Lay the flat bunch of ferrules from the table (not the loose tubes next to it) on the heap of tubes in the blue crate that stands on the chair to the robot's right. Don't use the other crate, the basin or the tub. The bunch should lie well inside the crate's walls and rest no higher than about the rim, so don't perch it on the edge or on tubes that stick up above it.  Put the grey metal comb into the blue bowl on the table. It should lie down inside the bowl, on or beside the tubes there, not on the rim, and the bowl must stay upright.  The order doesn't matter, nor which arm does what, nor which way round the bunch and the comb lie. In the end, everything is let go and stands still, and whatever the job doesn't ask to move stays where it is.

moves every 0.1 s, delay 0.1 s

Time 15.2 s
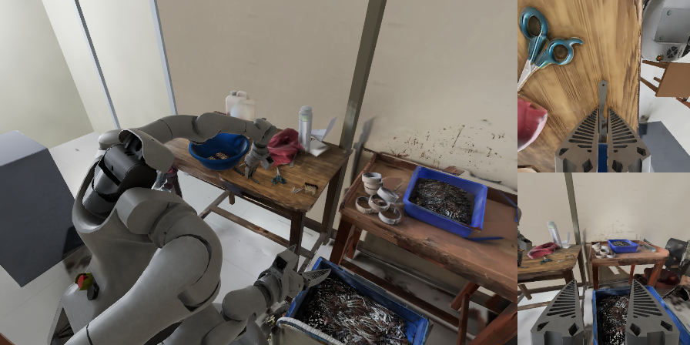C535 R548675385565534568572500431119e420627282 L491709539474594523433500426019e460594461

L507486477
L518474470
L527465470500504499490
L531463470500509499490
L528456476500513499490
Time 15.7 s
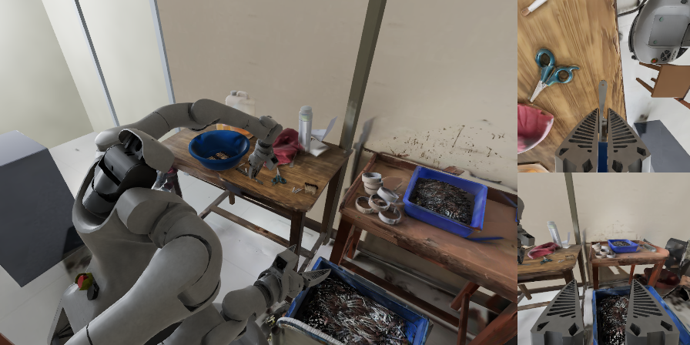C535 R548675385565534568572500431119e420627282 L498699527475594524429499429019e458580461

L523452482500516500490e494455488
L509450498500518500490e484453494
L499451508500518499490
L484457522501516498490
L474463532501516498490
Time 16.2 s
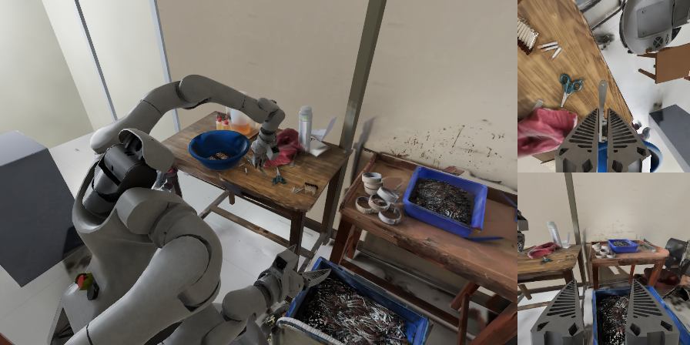C535 R548675385565534568572500431119e420627282 L502679524482594530412498452019e451561459

L472473531500512499490
L475481526500509499490
L477486524500508499490
L476490524500507499490e480492506
L475493526500506499490e481495507
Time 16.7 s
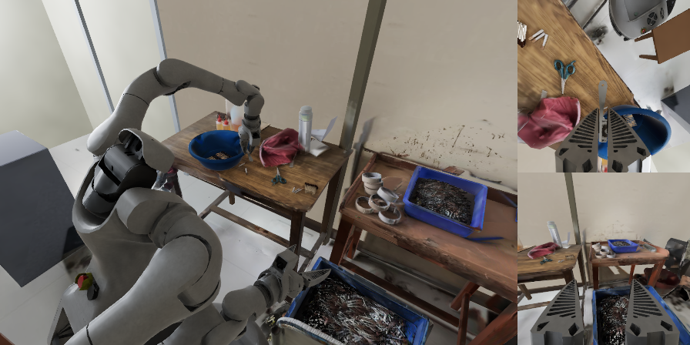C535 R548675385565534568572500431119e420627282 L489669538489594533404499471019e436551464

L477492525500507499490
L475495526500506499490
L474498526500505499490
L475499525500505499490
L475502525500505499490e477510514
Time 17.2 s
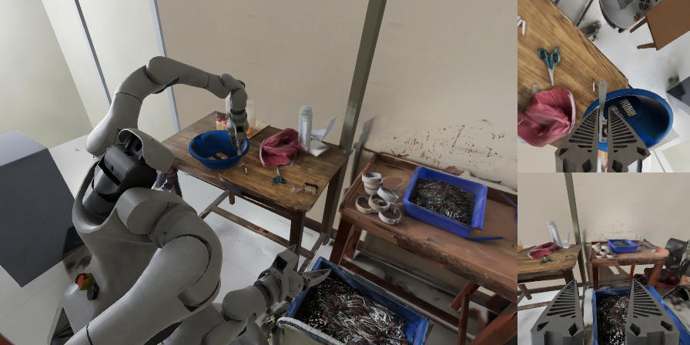C535 R548675385565534568572500431119e420627282 L477668549492594534402499481019e427550468

L474505525500505499490e476513515
L471510524499504500490
L474513522499503500490
L474516522500503500490
L474517522500504500490e486519512
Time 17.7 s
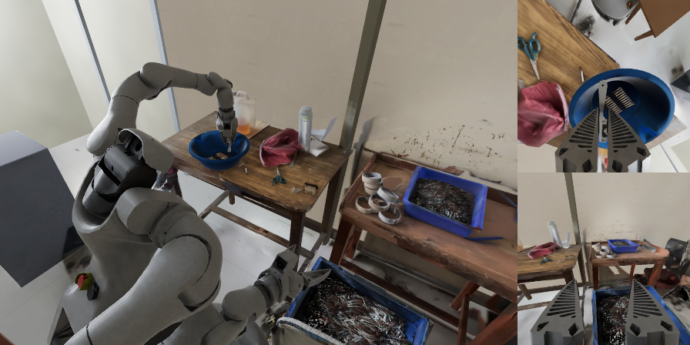C535 R548675385565534568572500431119e420627282 L464670561496594534401499490019e419555474

L476521520499503499490e487521512
L475528517499502499490
L477528516499502500490
L481530513499502500490
L484534511
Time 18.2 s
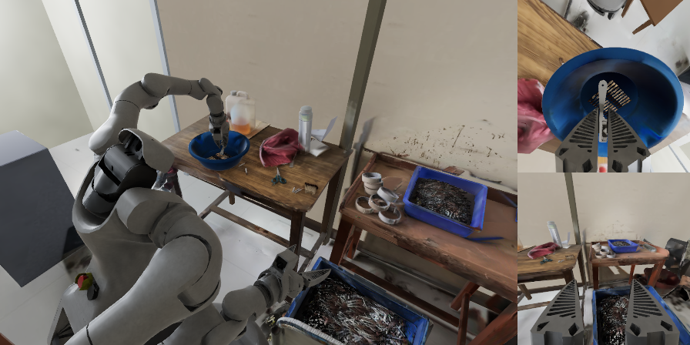C535 R548675385565534568572500431119e420627282 L452682572499594534400500497019e416566479

L487532509500501501490
L490521506
L495518502e499512504
L498518502e499512503
L494519502
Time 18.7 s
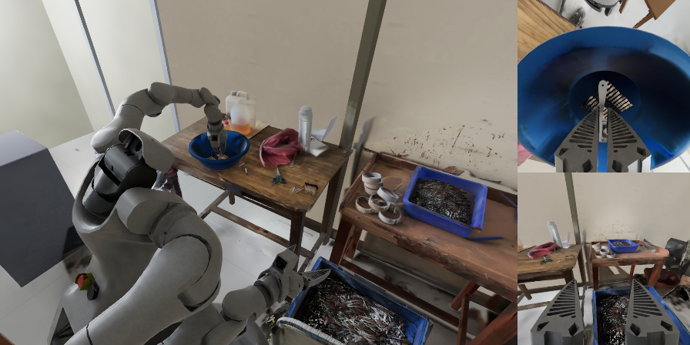C535 R548675385565534568572500431119e420627282 L449693575499594534400500499019e418573481

L496514503
L498510503
L499508503
L500507502
L500505502
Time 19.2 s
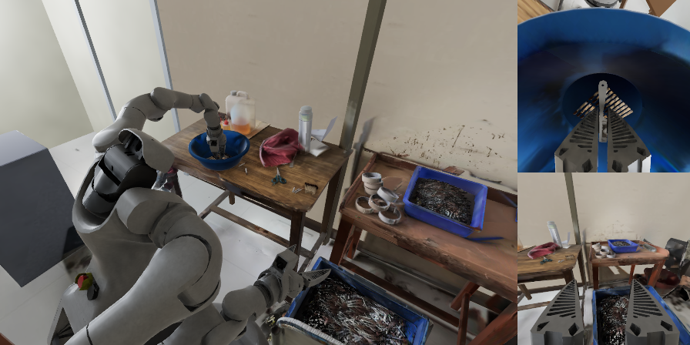C535 R548675385565534568572500431119e420627282 L447700575498594534400499498019e419578482

L501504502
L501504503
L500505503
L500503502
hold
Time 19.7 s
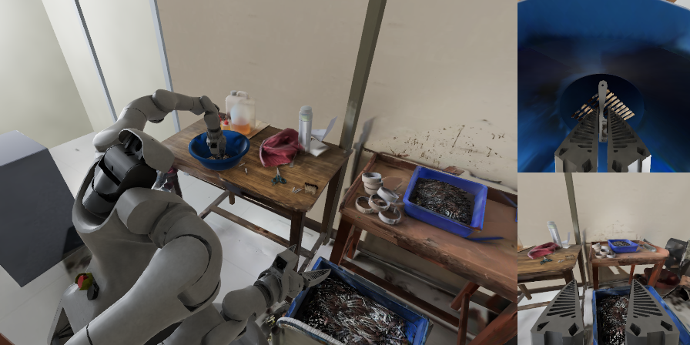C535 R548675385565534568572500431119e420627282 L447703575498594534400499498019e420580482

L501499502
L501499502
L501499502
L501499502
L501499502
L501499502
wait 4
L501500500500501500521
L501500500500501500521
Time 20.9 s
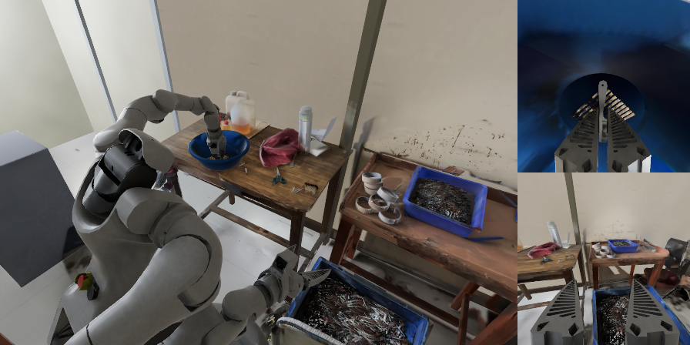C535 R548675385565534568572500431119e420627282 L447703576499594534400499498019e420580482

L500500499500500500519
hold
hold
hold
hold
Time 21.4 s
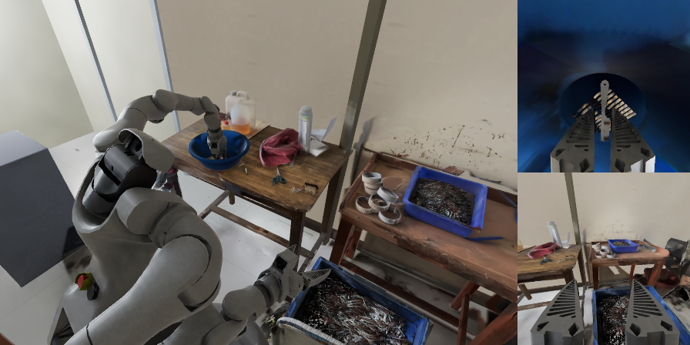C535 R548675385565534568572500431119e420627282 L447703576499594535400499498037e419579482

L498479498
L499458497
L503446496
L503446493
L504447489
L505447486
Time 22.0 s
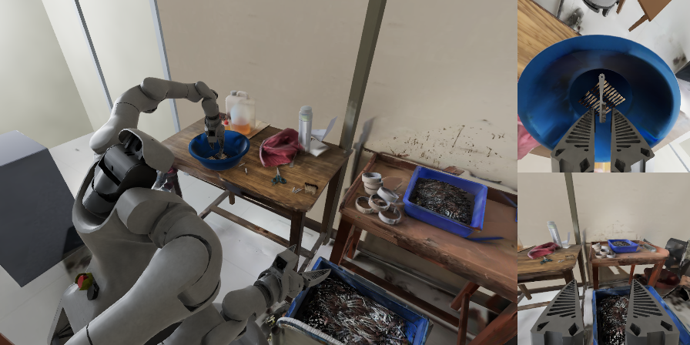C535 R548675385565534568572500431119e420627282 L446683574497594535400498498037e413568480

L505466491e481485495
L504487497e490497499
L497502498
L498503498
L499502499
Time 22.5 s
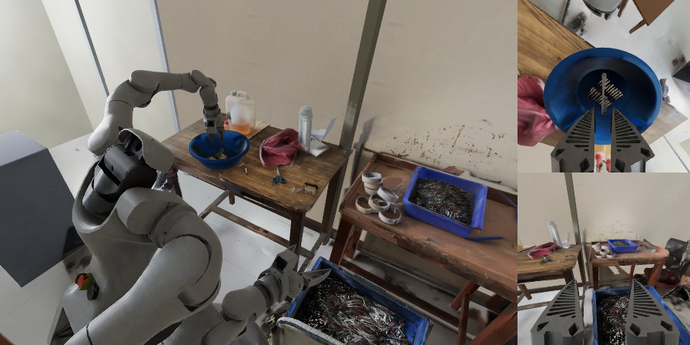C535 R548675385565534568572500431119e420627282 L447671571499594535400500498037e407561478

hold
hold
hold
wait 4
R502502515499499501479
R505505529497498502479
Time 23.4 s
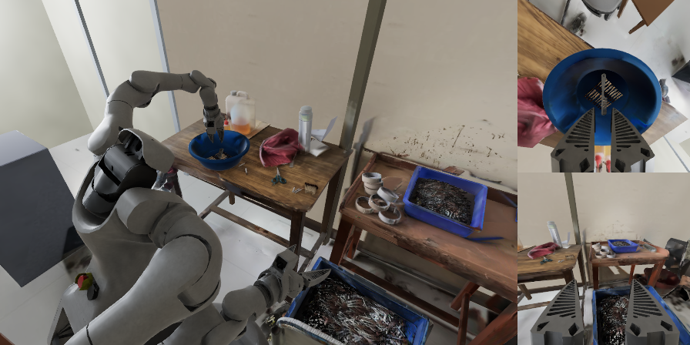C535 R548675385565534568572500431119e420627282 L447672571499594535400499498037e407562478

R507502537497497502491
R506498525
R507498525499498501500
R506503531498498502500
R508501538498498502500
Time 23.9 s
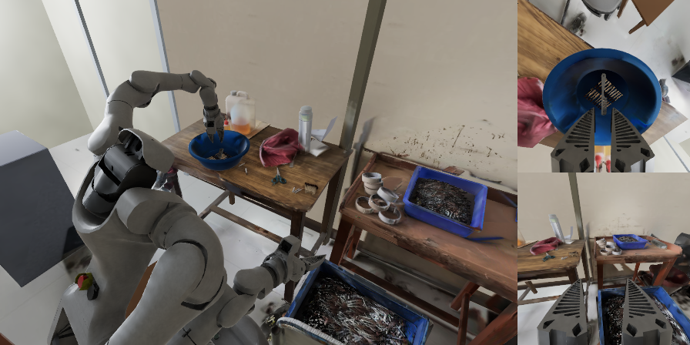C535 R549678400560541569575500434097e432647289 L447672571499594535400499498037e407562478

R507499525
R508498525498498500500
R507504531497497501500
R509502537497497502500
R508499523
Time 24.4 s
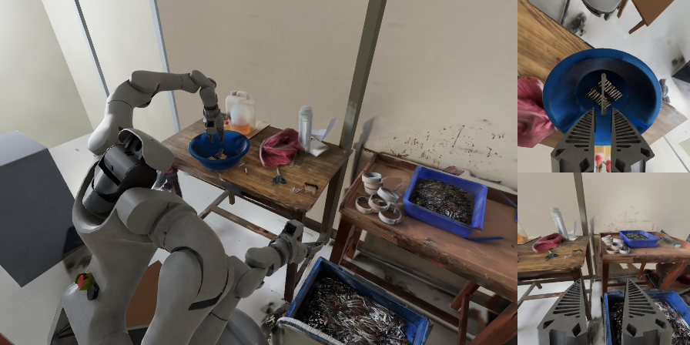C535 R551681415555547569578500437097e447664303 L447672571499594535400499498037e407562478

R508498524499499500500
R507503531497498501500
R509503536497497502500
R508498524
R506499525499498501500
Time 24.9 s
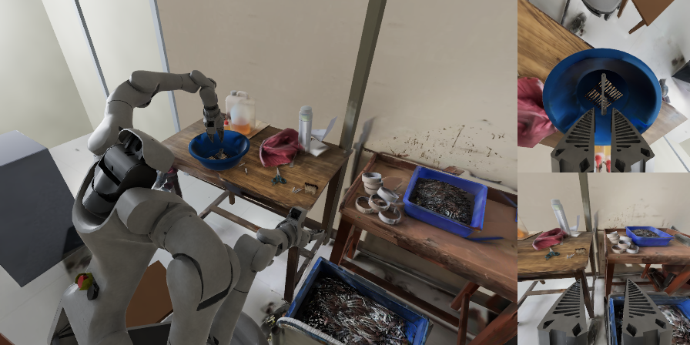C535 R554683429551551569580500440097e461673320 L447672571499594535400499498037e407562478

R505505532
R504502522497499502500
R505500522496498502500e475485559
R504501516496498502500e470482559
R498502532496496505500e478480568
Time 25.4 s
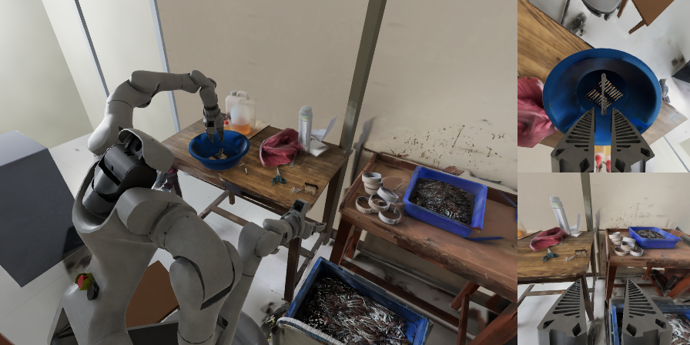C535 R558684438551552568581499441097e464673332 L447672571499594535400499498037e407562478

R497503543495495505500e491479571
R498501552495494505500e504480568
R497497543498495504500e506484549
R499495539500496503500
R505502534498497502500
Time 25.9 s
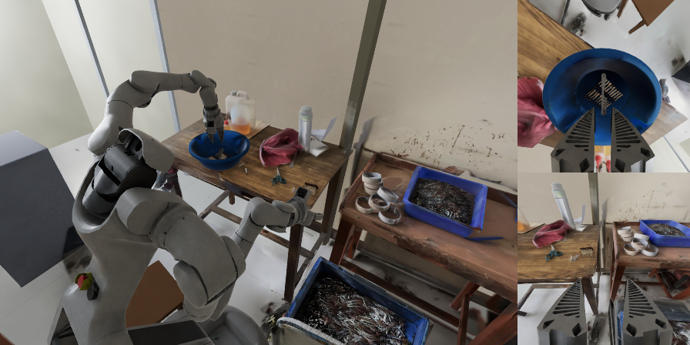C535 R558687453543560568584500446097e462667355 L447672571499594535400499498037e407562478

R507503537497497502500
R505500524
R505499524498498501500
R506503530497497502500
R507503537496497502500
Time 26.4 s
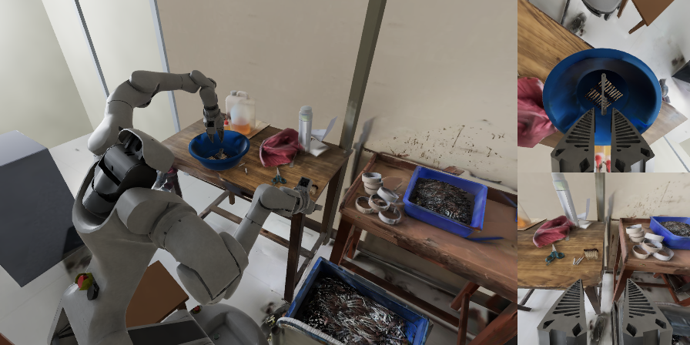C535 R560689468538565566587500450097e469662367 L447672571499594535400499498037e407562478

R504500525498498501500
R504499525498498501500
R506503531497497502500
R507501539497496502500
R505497526499497500500
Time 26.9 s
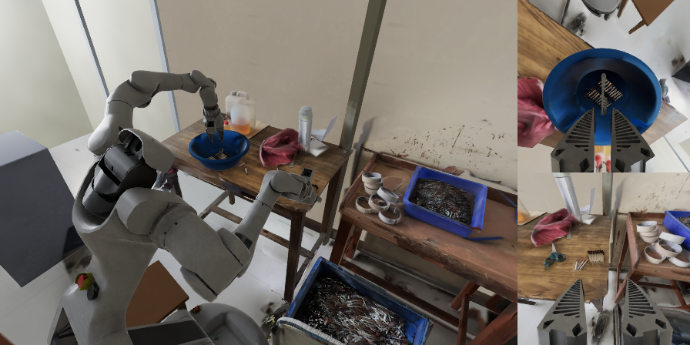C535 R562693482532570564589500455097e477654379 L447672571499594535400499498037e407562478

R504497526499497500500
R506503531497496501500
R506501536497496501500
R506497525498497500500
R506497520498498500500
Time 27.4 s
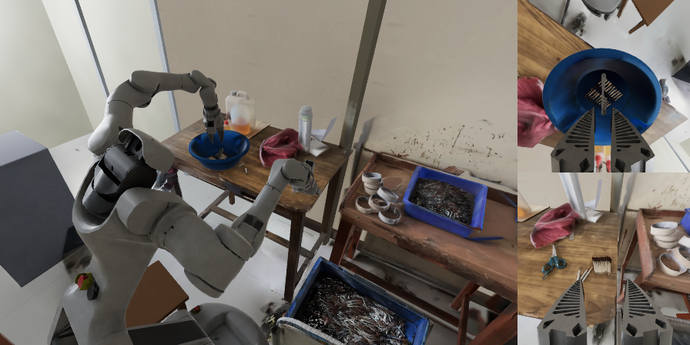C535 R563695496527574562592500460097e485645388 L447672571499594535400499498037e407562478

R506500519498498500500
R505499519499498500500
R504498516499498500500
R503498512
R503497510499498500500
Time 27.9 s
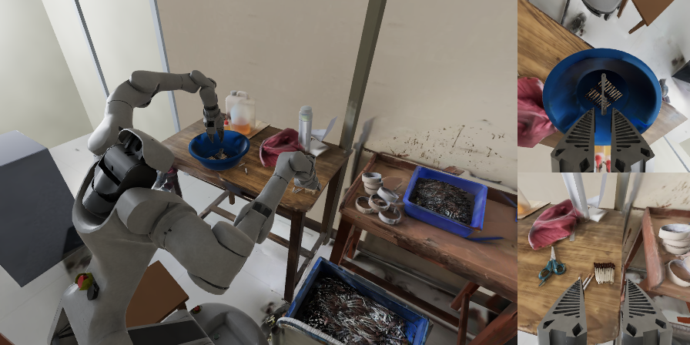C535 R565696504524576560593500463097e491637393 L447672571499594535400499498037e407562478

R502499508e513494502
R503498507e512496501
R506500503
R504500504499500500500
R502499506
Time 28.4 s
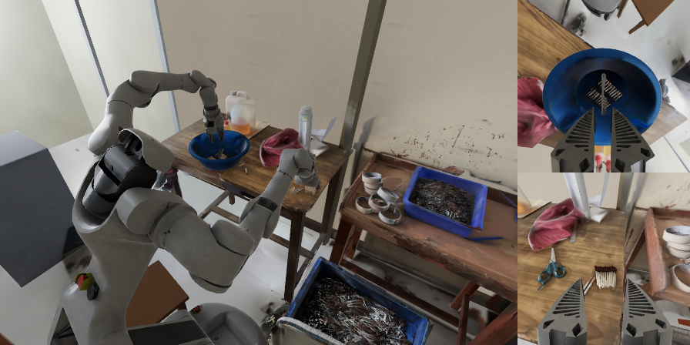C535 R566696508523577560594500465097e495634394 L447672571499594535400499498037e407562478

R501498506
R500498504e507499500
R500498502e507501499
R505499497
R503499499
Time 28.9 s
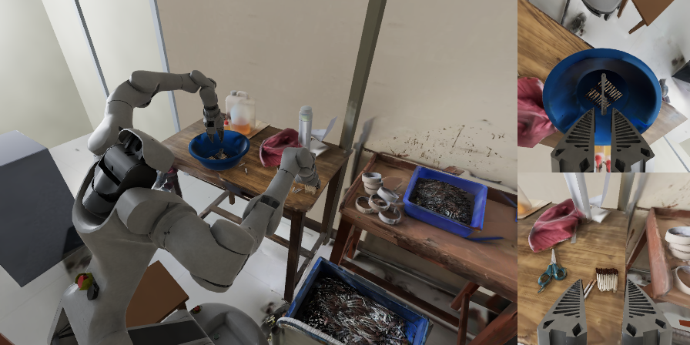C535 R566696509522577560594500465097e497632395 L447672571499594535400499498037e407562478

hold
hold
hold
R506505510500500500489
R511509518500501500489
R510506521500502500495
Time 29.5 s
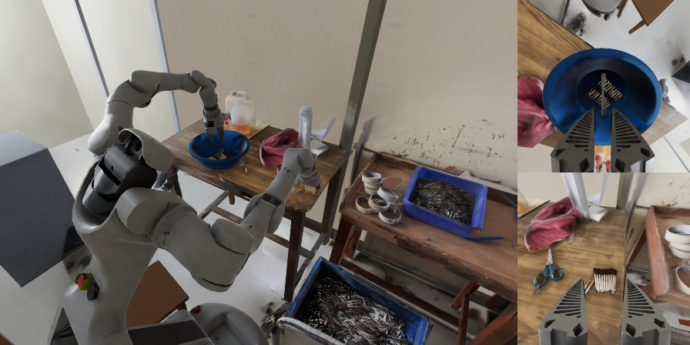C535 R568699511523577559593500464088e499629396 L447672571499594535400499498037e407562478

R507501519
R504497514e513477505
R503500507e508493500
R510507498
R504509499
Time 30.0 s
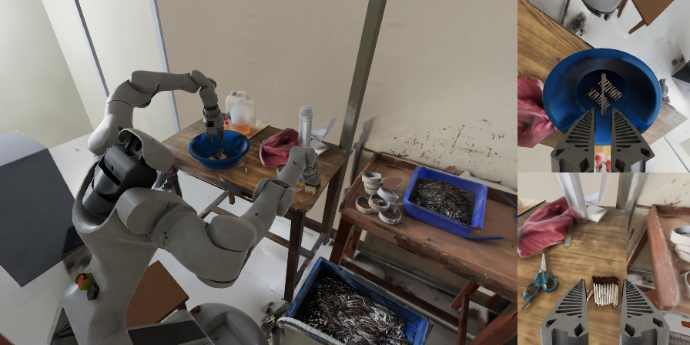C535 R570702517523577559593500463086e505617399 L447672571499594535400499498037e407562478

R501506501
R501504501
R501504501e501504499
R501504501e501505498
R508505496
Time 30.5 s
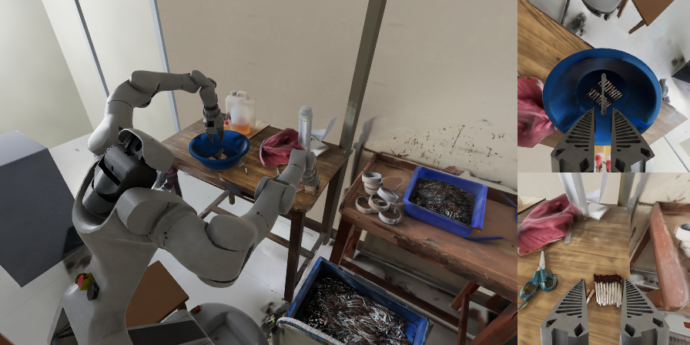C535 R569705518523577559593501463086e506617399 L447672571499594535400499498037e407562478

R505503499
R501502501500501499460
R500499501500501499460e497502500
R498498502501500500460e498504499
R501502498500500500460
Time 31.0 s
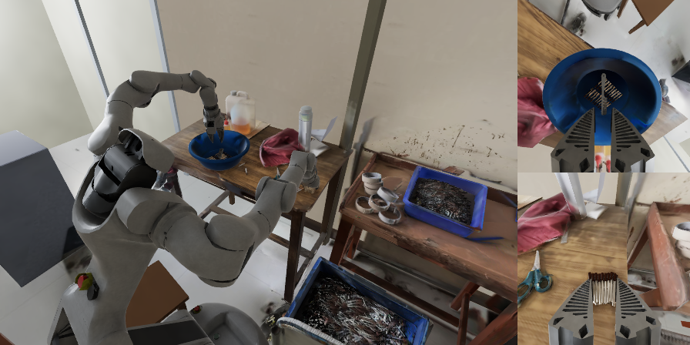C535 R572705517525577559592499462054e507617399 L447672571499594535400499498037e407562478

R492504501500499502460
R495502501500499501460
R499498502
R500498502
hold
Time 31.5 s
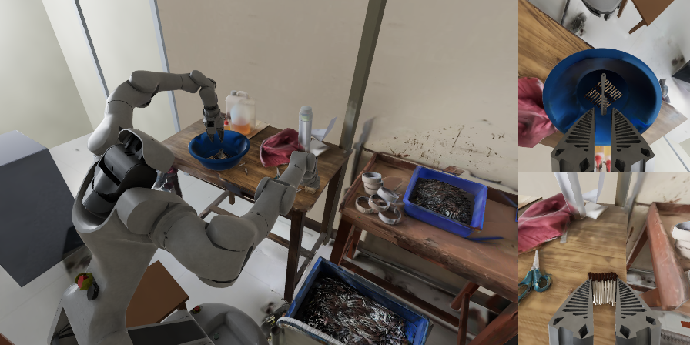C535 R571706517524577559593500462054e506617399 L447672571499594535400499498037e407562478

hold
hold
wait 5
R502482488500502500490
R503463477500503500490
R501471463499504501490e491551481
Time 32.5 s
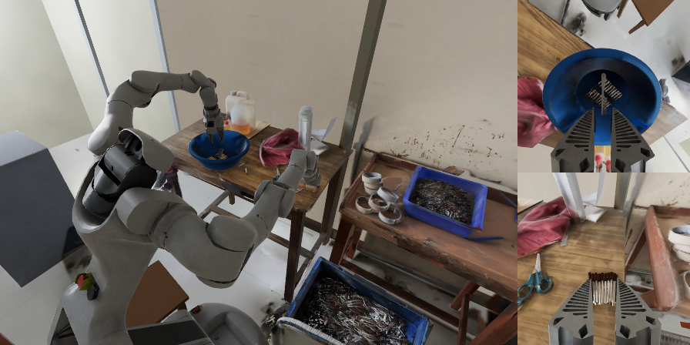C535 R572700516525576560592500462054e505621398 L447672571499594535400499498037e407562478

R501485457498505502490e495544480
R502495458498505502490
R502499475499503500490
R500502475499503500490
R501502468498503501490
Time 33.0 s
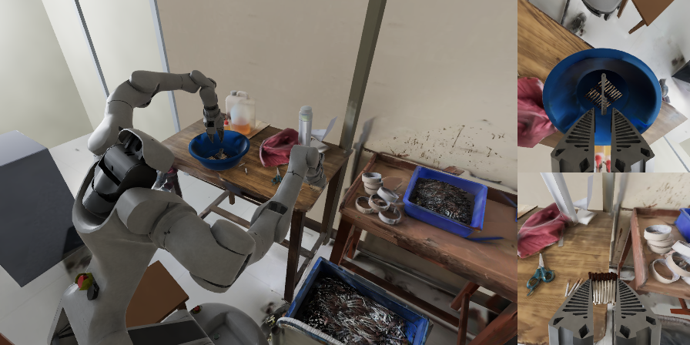C535 R574692501528577557590500455054e503637391 L447672571499594535400499498037e407562478

R495500461499504503490e458505504
R491501469499503503490e468505501
R493504465499504503490e474512495
R494506465500504503490
R498508464500505502490
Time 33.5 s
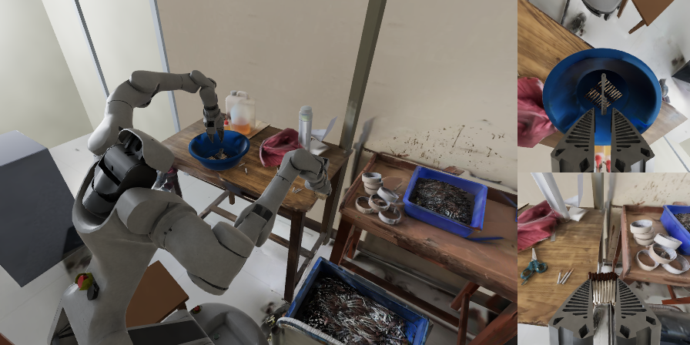C535 R577690486532578554587499451054e490639391 L447672571499594535400499498037e407562478

R498507477499504502490
R498508477499505502490
R501507469499506501490
R501510463498507501490
R499508478499505502490
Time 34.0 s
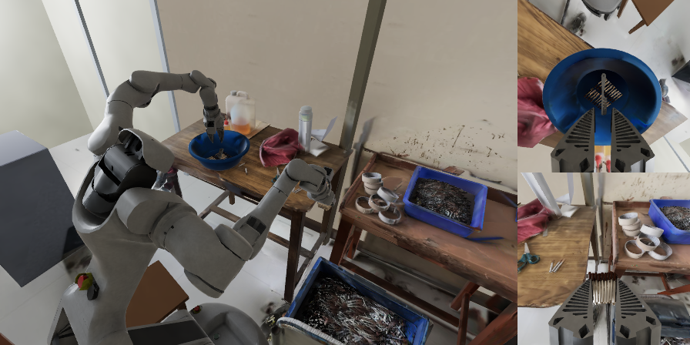C535 R579692471535578552584499445054e485646387 L447672571499594535400499498037e407562478

R500509478499505502490
R502510469499506502490
R502513463499507502490
R500510477499504501490
R500511478499504501490
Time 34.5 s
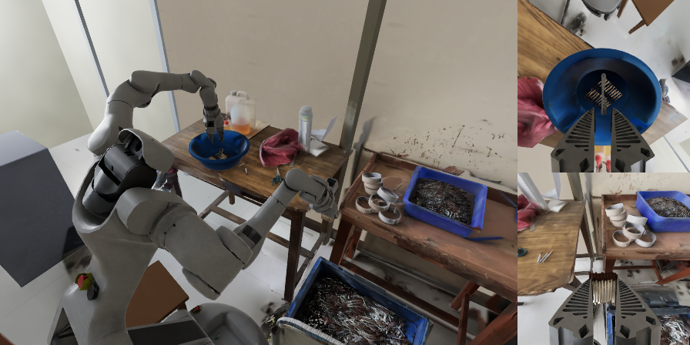C535 R581696458538579549580500440054e482650383 L447672571499594535400499498037e407562478

R502513471500505501490
R503516465500505501490
R501512477499503501490
R502512477499503501490
R503515471500504501490
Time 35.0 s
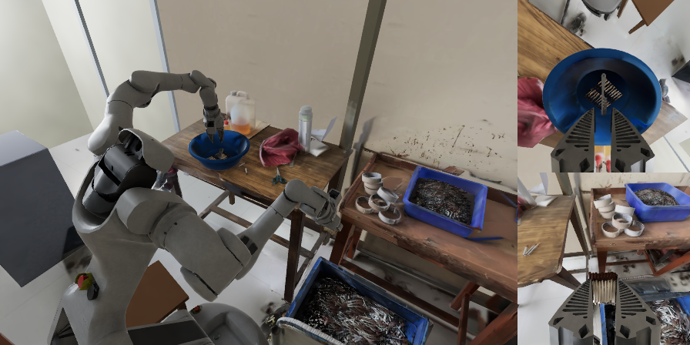C535 R583701445540579546575500434054e479655378 L447672571499594535400499498037e407562478

R504519464499505501490e488509489
R501513478499503500490e490504494
R500513481500503500490
R501518475500503501490
R503522466499504501490
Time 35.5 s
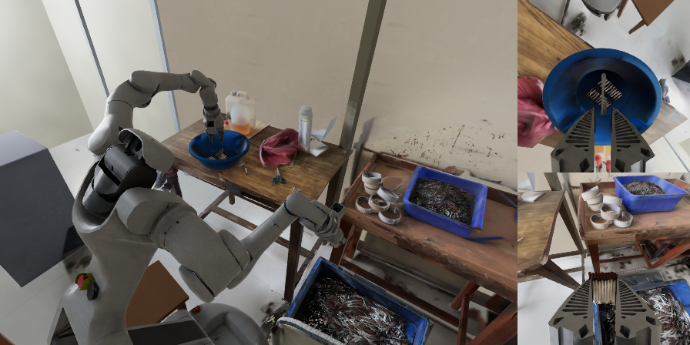C535 R584708432542580543571500430054e476658374 L447672571499594535400499498037e407562478

R502514478499503500490
R502516480499503500490
R502521476500503500490
R502525470499504501490e495512481
R500516480e499511484
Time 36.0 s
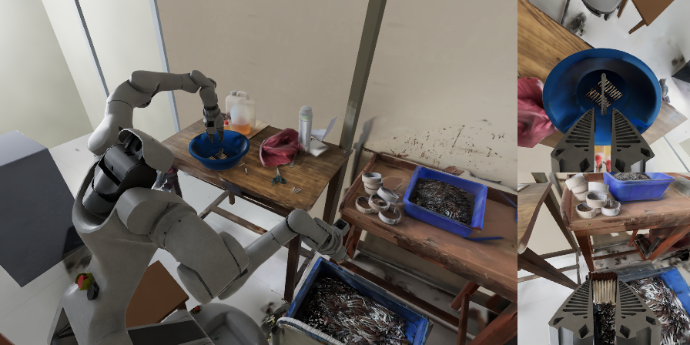C535 R587717420544580540567500426054e473662369 L447672571499594535400499498037e407562478

R502518479499503500490
R502523478500503500490
R501529473499503501490
R500518484e497507488
R500519486500502500490e497507486
